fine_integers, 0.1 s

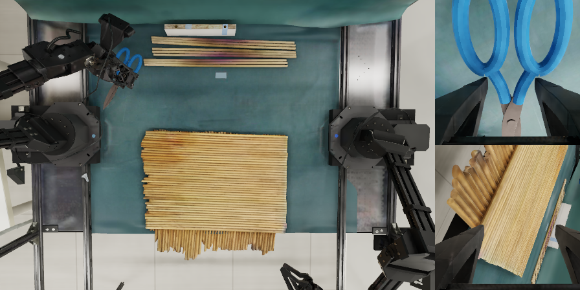R -413 -213 98, 49 75 -44, 26 36 90, 60. L 182 292 79, 2 -1 -100, -45 -89 0, 37. Camera -1 0 850, -3 -1 -100, 1 -100 1
-41269,-21340,9752,7242,23340,14566,5984,18167,29235,7866,30463,-7296,304,3657

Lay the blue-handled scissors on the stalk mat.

-41273,-21336,9731,7251,23329,14574,6116,12689,25643,7481,30022,-9044,13,0
